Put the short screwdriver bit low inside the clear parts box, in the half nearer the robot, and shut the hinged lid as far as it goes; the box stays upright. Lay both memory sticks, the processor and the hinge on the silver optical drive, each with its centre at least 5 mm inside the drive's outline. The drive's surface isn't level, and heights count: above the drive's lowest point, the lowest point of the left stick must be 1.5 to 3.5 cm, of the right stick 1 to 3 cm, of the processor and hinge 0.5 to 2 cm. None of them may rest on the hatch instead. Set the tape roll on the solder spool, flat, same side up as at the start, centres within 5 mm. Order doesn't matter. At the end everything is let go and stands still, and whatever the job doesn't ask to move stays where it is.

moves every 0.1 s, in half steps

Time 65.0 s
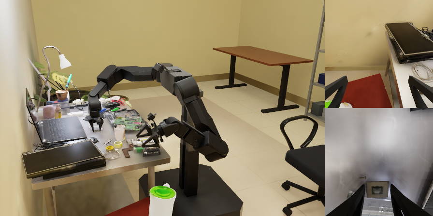C520 R396702693500600499409500459037e415615756 L474659571411537472469497595099e579685603

R508522501503500499486
R510520501503500499493e498518493
R511518504503500497493
R514518502501500496493
R512494495
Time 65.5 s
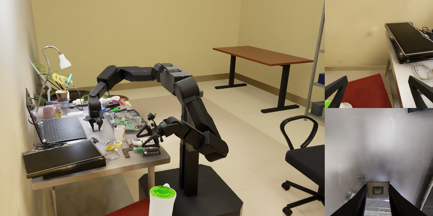C520 R395702693499600499408499460034e415615756 L474659571411537472469497595099e579685603

R512472489
R514438483
R513408479
R508432482499496504490
R504474493
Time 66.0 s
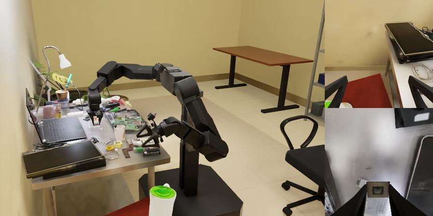C520 R397689690500600499408500460034e416608756 L474659571411537472469497595099e579685603

R508502501
R508504501
R508504501
R506502500
R504502501
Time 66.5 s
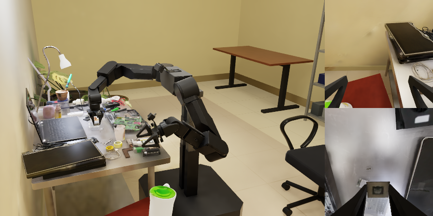C520 R398689690500600499408500460034e416608756 L474659571411537472469497595099e579685603

hold
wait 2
R524490491
R546480481498502499490
R576462468494500498490
R589446460492502499490
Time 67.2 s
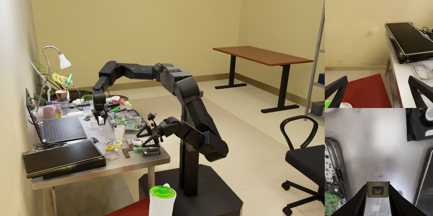C520 R408687687502600499406502465034e416607756 L474659571411537472469497595099e579685603

R595436453491500501490
R600436451492498499490
R603444449492498499490
R609452443491498501490
R615462443491496501490e500466443
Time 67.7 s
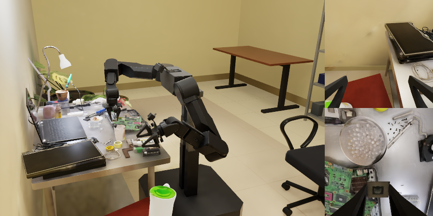C520 R431676676503600493404501472034e416603752 L474659571411537472469497595099e579685603

R617470445492496499490e500468430
R612480448493496502490
R614492453494496500490
R619504452492496498490
R619514450491498495490
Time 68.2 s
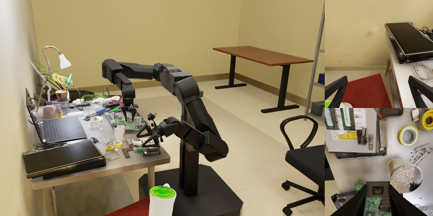C520 R453674666501599488403498477034e416600736 L474659571411537472469497595099e579685603

R614538455493498496490
R607552457492498498490
R594564463494498498490
R585572473497498495490
R551564479
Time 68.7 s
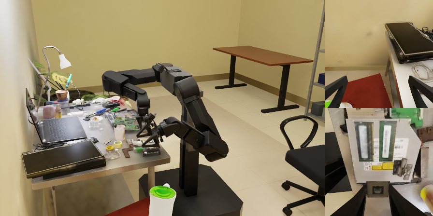C520 R477688656505598483402501479034e420616711 L474659571411537472469497595099e579685603

R524556485
R499540483
R493530483e504532493
R497514484e504524495
R499508489
